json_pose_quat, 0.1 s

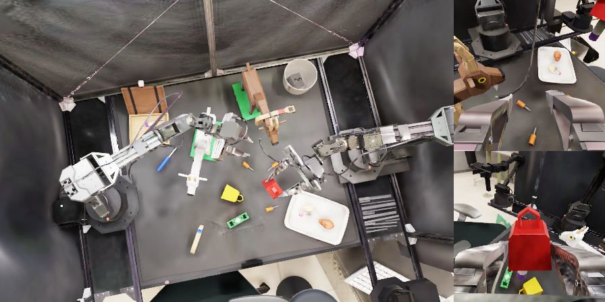R -66 -91 338, -38 88 -29, 88 44 18, 49. L 75 -48 250, -44 -73 -52, -87 48 6, 39. Camera -89 61 1346, 15 -4 -99, -19 -98 1
{"right": {"position": [-0.066, -0.091, 0.338], "rotation": [0.466, -0.378, -0.708, -0.374], "gripper": 0.049}, "left": {"position": [0.075, -0.048, 0.250], "rotation": [0.435, 0.456, -0.743, 0.225], "gripper": 0.039}}

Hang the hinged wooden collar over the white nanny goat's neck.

{"right": {"rotation": [0.466, -0.378, -0.707, -0.373], "gripper": 0.039}, "left": {"position": [0.102, -0.043, 0.230], "rotation": [0.379, 0.529, -0.723, 0.231], "gripper": 0.040}}
